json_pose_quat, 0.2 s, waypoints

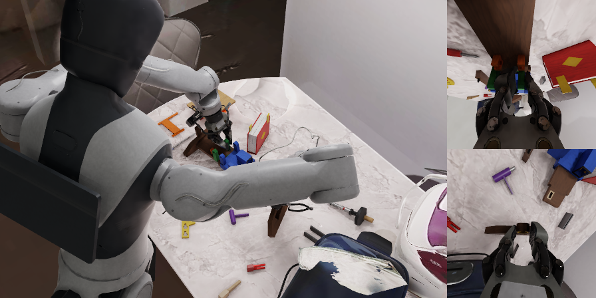R 357 -277 104, 19 39 -90, 94 19 28, 29. L 515 -28 72, 5 -35 -94, 96 -25 15, 13. Camera -613 -669 1398, 60 35 -72, 50 -87 0
{"right": {"position": [0.357, -0.277, 0.104], "rotation": [0.046, -0.599, -0.769, -0.219], "gripper": 0.029}, "left": {"position": [0.515, -0.028, 0.072], "rotation": [0.158, 0.786, 0.591, -0.086], "gripper": 0.013}}

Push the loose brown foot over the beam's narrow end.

{"right": {"position": [0.395, -0.272, 0.105], "rotation": [0.128, -0.637, -0.691, -0.316], "gripper": 0.000}, "left": {"rotation": [0.158, 0.786, 0.591, -0.085], "gripper": 0.000}}
